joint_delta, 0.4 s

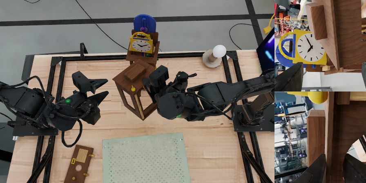R joints 16 98 103 -41 55 126, 24 -6 387, 67 66 -34, -31 -17 -94, 13. L joints -25 73 80 -45 -60 43, 6 124 394, 62 -73 -30, -36 8 -93, 48. Camera -287 1 1009, 41 3 -91, -1 -100 -4

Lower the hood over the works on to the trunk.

R500535523523544559487 L500500500500500500501
